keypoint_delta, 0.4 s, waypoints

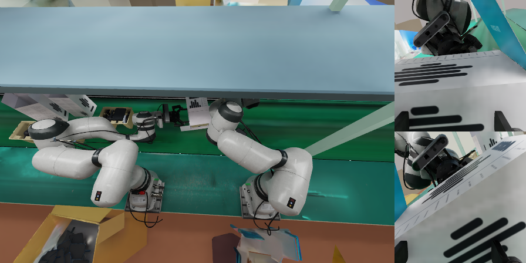R 61 822 571, -96 16 -24, -15 43 89, 89. L -81 812 545, 96 18 20, 14 28 -95, 89. Camera 923, -2 89 46, 100 2 0

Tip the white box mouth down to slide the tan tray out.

R489481424491516514499480519 L506485449493515492512481481
